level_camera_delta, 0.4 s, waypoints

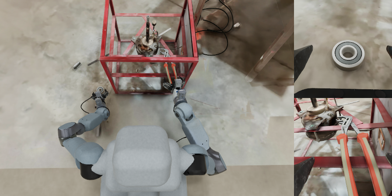R 177 1082 501, -13 39 91, 99 6 12, 101. L -404 1445 533, -27 50 82, 95 0 31, 100. Camera 1514, 1 95 31, 100 -1 0

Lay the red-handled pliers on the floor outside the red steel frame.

R489516528495509495500 L498500499500500500501
